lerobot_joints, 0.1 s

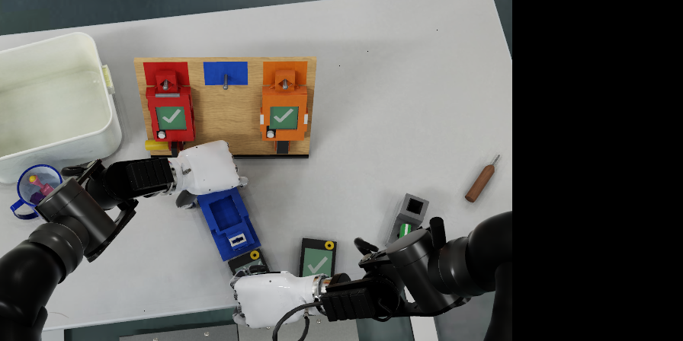R joints 88 -17 -45 98 -136 -23 -13, 276 -27 26, 0 0 -100, -33 95 0, 74, tips -69 104 178, -72 194 188, -67 123 143, -86 121 132, -107 126 124. L joints -77 2 25 -37 99 14 -30, 464 40 17, -16 -5 -98, 33 -94 0, 83, tips 28 92 189, 28 204 194, 40 128 150, 61 130 141, 81 136 135. Camera 92 -1 1117, 35 -3 -94, -8 -100 0
{"right_j1.pos": 88.3, "right_j2.pos": -17.2, "right_j3.pos": -45.5, "right_j4.pos": 97.7, "right_j5.pos": -136.1, "right_j6.pos": -23.0, "right_j7.pos": -13.0, "right_grip.pos": 84, "right_thumb_x.pos": -68.7, "right_thumb_y.pos": 104.3, "right_thumb_z.pos": 178.4, "right_index_x.pos": -72.0, "right_index_y.pos": 194.3, "right_index_z.pos": 188.1, "right_middle_x.pos": -66.6, "right_middle_y.pos": 123.1, "right_middle_z.pos": 143.3, "right_ring_x.pos": -86.4, "right_ring_y.pos": 121.3, "right_ring_z.pos": 132.4, "right_little_x.pos": -107.1, "right_little_y.pos": 125.8, "right_little_z.pos": 123.9, "left_j1.pos": -76.7, "left_j2.pos": 2.0, "left_j3.pos": 24.9, "left_j4.pos": -37.5, "left_j5.pos": 98.7, "left_j6.pos": 13.7, "left_j7.pos": -29.8, "left_grip.pos": 90, "left_thumb_x.pos": 28.0, "left_thumb_y.pos": 91.8, "left_thumb_z.pos": 189.1, "left_index_x.pos": 28.4, "left_index_y.pos": 203.8, "left_index_z.pos": 194.3, "left_middle_x.pos": 39.8, "left_middle_y.pos": 128.2, "left_middle_z.pos": 149.8, "left_ring_x.pos": 60.6, "left_ring_y.pos": 130.3, "left_ring_z.pos": 141.1, "left_little_x.pos": 81.5, "left_little_y.pos": 135.6, "left_little_z.pos": 134.7}

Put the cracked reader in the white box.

{"right_j1.pos": 91.1, "right_j2.pos": -21.1, "right_j3.pos": -46.2, "right_j4.pos": 101.2, "right_j5.pos": -136.2, "right_j6.pos": -23.3, "right_j7.pos": -12.4, "right_grip.pos": 89, "right_thumb_x.pos": -68.6, "right_thumb_y.pos": 104.8, "right_thumb_z.pos": 178.3, "right_index_x.pos": -72.1, "right_index_y.pos": 193.6, "right_index_z.pos": 188.3, "right_middle_x.pos": -66.6, "right_middle_y.pos": 123.1, "right_middle_z.pos": 143.3, "right_ring_x.pos": -86.4, "right_ring_y.pos": 121.3, "right_ring_z.pos": 132.4, "right_little_x.pos": -107.1, "right_little_y.pos": 125.8, "right_little_z.pos": 123.9, "left_j1.pos": -79.8, "left_j2.pos": 4.8, "left_j3.pos": 24.5, "left_j4.pos": -42.2, "left_j5.pos": 98.2, "left_j6.pos": 12.0, "left_j7.pos": -28.9, "left_grip.pos": 96, "left_thumb_x.pos": 28.1, "left_thumb_y.pos": 92.6, "left_thumb_z.pos": 189.3, "left_index_x.pos": 28.4, "left_index_y.pos": 203.8, "left_index_z.pos": 194.3, "left_middle_x.pos": 39.8, "left_middle_y.pos": 128.2, "left_middle_z.pos": 149.8, "left_ring_x.pos": 60.6, "left_ring_y.pos": 130.3, "left_ring_z.pos": 141.0, "left_little_x.pos": 81.5, "left_little_y.pos": 135.6, "left_little_z.pos": 134.7}
